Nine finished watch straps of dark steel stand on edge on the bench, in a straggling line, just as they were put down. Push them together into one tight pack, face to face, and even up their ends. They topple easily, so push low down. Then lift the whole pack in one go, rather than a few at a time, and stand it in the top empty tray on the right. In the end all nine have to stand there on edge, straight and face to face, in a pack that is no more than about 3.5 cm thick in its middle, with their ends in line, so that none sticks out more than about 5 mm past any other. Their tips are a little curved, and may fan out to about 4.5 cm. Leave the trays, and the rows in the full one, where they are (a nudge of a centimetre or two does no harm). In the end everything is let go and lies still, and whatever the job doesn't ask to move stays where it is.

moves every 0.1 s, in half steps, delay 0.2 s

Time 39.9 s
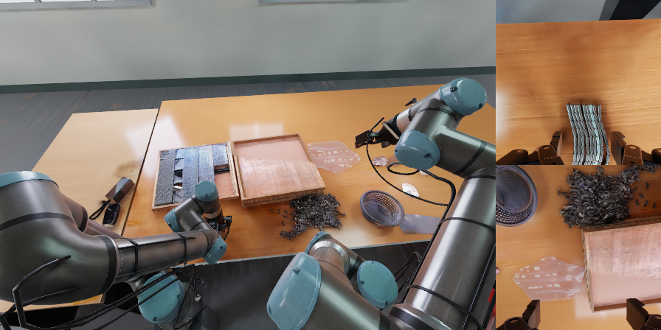C550 R601631380493589545400496493087 L465730348500600500400500494055

L500500500500500500460
L500500500500500500473
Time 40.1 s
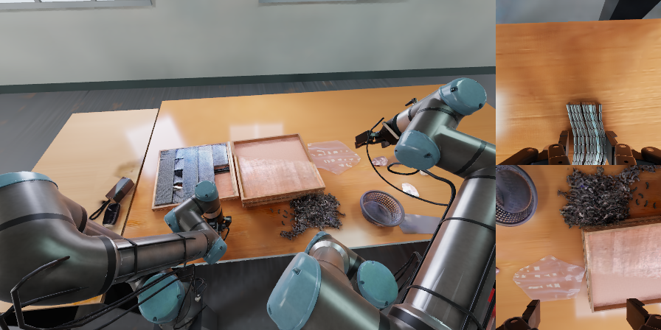C550 R601631380493589545400496493087 L465730348500600500400500494028

L500500500500500500473
L500500500500500500473
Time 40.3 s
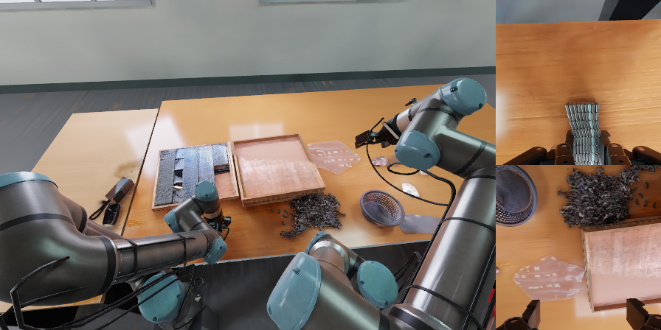C550 R601631380493589545400496493087 L465730347500600500400500494028

hold
hold
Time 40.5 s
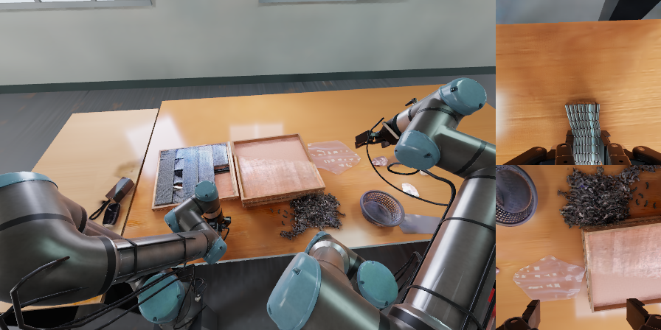C550 R601631380493589545400496493087 L465730347500600500400500494028

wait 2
L500492500
L500484500
L500472500
L500462500
L500456500
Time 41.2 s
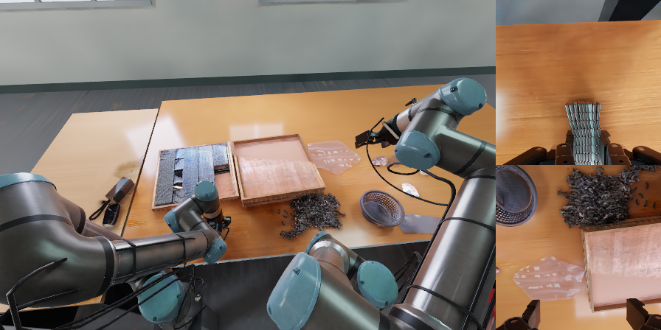C550 R601631380493589545400496493087 L465729347500600500400500494028

L500454500
L500458500
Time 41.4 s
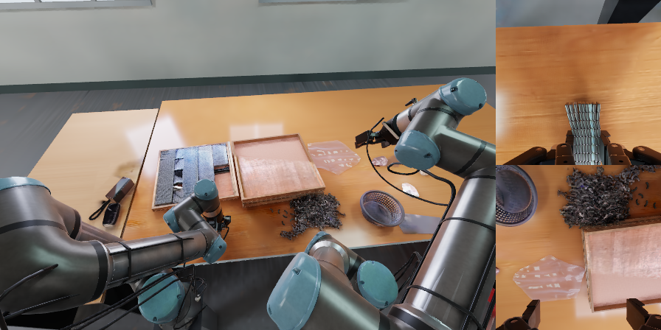C550 R601631380493589545400496493087 L465727347500600500400500494028

L500456500
L500456500
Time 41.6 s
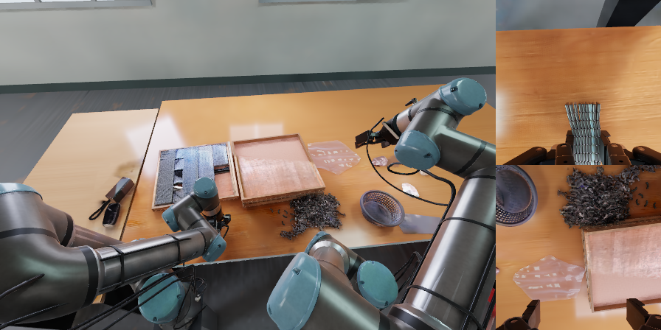C550 R601631380493589545400496493087 L465724347500600500400500494028

L500454500
L500452500
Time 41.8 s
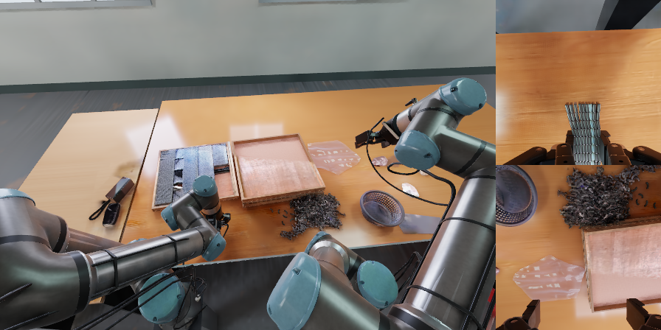C550 R601631380493589545400496493087 L465721347500600500400500494028

L500450500
L500450500
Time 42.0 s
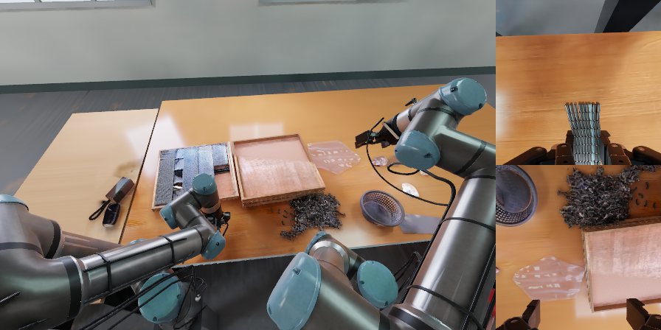C550 R601631380493589545400496493087 L465719347500600500400500494028

L500454500
L500454500
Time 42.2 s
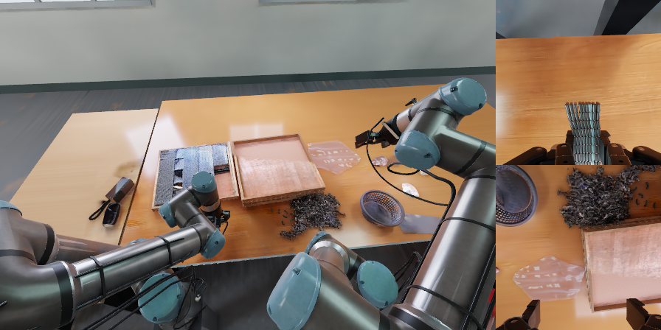C550 R601631380493589545400496493087 L465716347500600500400500494028

L500454500
L500452500
